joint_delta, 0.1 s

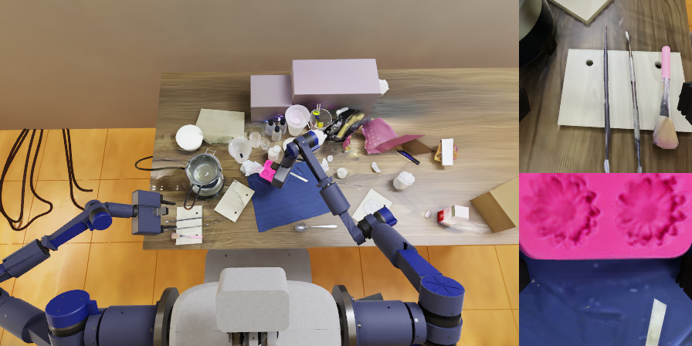R joints -55 93 59 -70 17 98 -31, 525 -109 15, 3 6 -100, 88 -48 0, 81. L joints 50 28 -25 -116 -90 48 47, 348 309 99, 8 -66 -74, -99 -11 -1, 81. Camera 57 -12 1310, 35 0 -94, -2 -100 0

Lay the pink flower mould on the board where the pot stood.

R504507500512495492502501 L500500500500500500500501
